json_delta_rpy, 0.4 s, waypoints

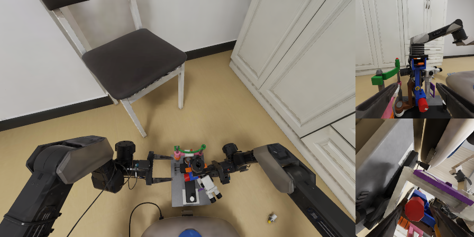R 325 -71 159, -20 97 -12, -51 0 86, 50. L 328 71 276, 0 -99 -15, -100 0 0, 70. Camera 230 40 823, 51 0 -86, -1 -100 0

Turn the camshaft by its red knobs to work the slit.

{"right": {"position": {"x": -1.4, "y": 3.3, "z": -0.8}, "rotation": {"roll": -0.1, "pitch": -0.3, "yaw": 0.0}, "grip": 0.51}, "left": {"position": {"x": -0.5, "y": -2.4, "z": 0.6}, "rotation": {"roll": 0.4, "pitch": -0.1, "yaw": -0.5}}}
